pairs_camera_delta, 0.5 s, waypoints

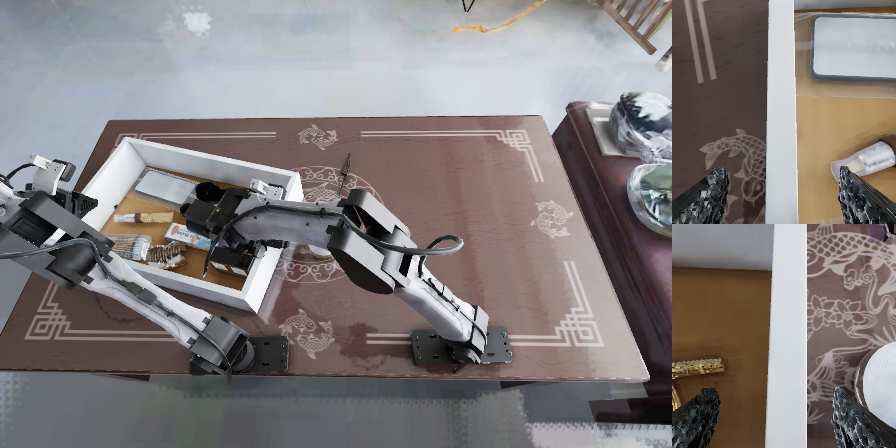R -138 1 780, 20 -12 97, 96 20 -17, 66. L -613 -58 807, 16 -15 97, 96 26 -12, 63. Camera 746, -3 -50 -87

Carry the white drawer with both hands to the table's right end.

R: position x=+6 y=-4 z=-7 rotation rx=+2.7 ry=+0.7 rz=+0.7 grip=-6 | L: position x=+0 y=+5 z=+11 rotation rx=+0.5 ry=+2.5 rz=-2.0 grip=-1
